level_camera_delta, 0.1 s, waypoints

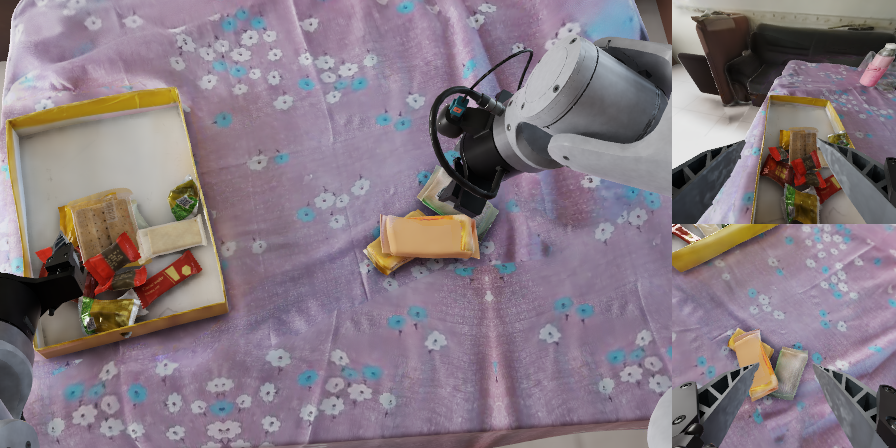R 134 712 358, -31 93 22, 38 -9 92, 62. L -320 657 235, -21 58 78, 96 -4 29, 83. Camera 825, 0 93 38, 100 0 0

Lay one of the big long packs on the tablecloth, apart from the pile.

R496511478491485484499
